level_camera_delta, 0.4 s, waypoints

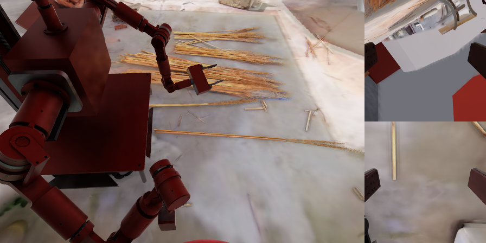R -40 733 208, 3 100 -1, 6 -2 -100, 94. L 210 769 991, 90 -1 43, -38 -48 79, 94. Camera 951, 0 78 63, 100 0 0

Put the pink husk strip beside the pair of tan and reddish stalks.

L463519467468480516492
